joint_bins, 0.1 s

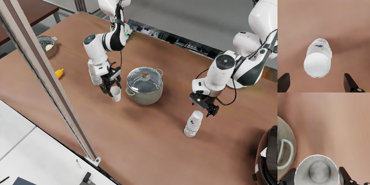R joints 43 38 -16 -82 33 126 -71, 628 -74 182, 1 35 -94, 100 -8 -2, 75. L joints -5 0 -8 -124 -1 124 7, 523 412 242, -1 -1 -100, -32 -95 2, 89. Camera 1142 422 1090, -51 -33 -80, -53 85 -1

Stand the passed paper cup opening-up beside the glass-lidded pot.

128 128 128 128 128 129 128 100 128 128 128 128 128 128 128 255
